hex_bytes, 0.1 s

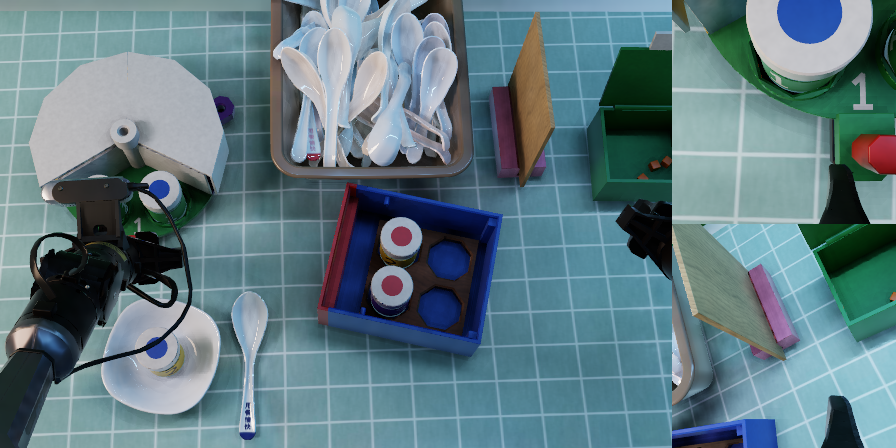R 316 834 297, -5 74 67, 87 36 -34, 39. L -233 963 308, -3 90 44, 100 0 6, 37. Camera 1034, 0 94 33, 100 0 0

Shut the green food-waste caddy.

8EF7738B27A87E49C29ED8048038098008008009FB
